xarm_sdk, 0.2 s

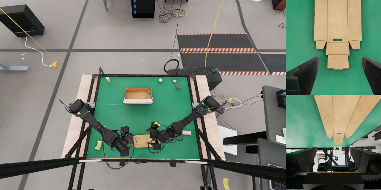R -206 -34 77, -6 79 -61, -100 -6 2, 78. L -238 97 73, 3 -42 -91, -100 -6 0, 56. Camera -302 -5 1027, 41 1 -91, 1 -100 -1
right.set_servo_cartesian([-205.6, -34.0, 76.8, 178.1, 52.3, -88.3])
right.set_gripper_position(834)
left.set_servo_cartesian([-238.4, 97.4, 73.4, 180.0, -25.1, -86.5])
left.set_gripper_position(595)

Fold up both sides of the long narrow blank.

right.set_servo_cartesian([-205.7, -33.9, 77.0, 178.0, 52.3, -88.5])
right.set_gripper_position(838)
left.set_servo_cartesian([-238.5, 97.4, 68.3, 179.9, -25.0, -86.0])
left.set_gripper_position(598)
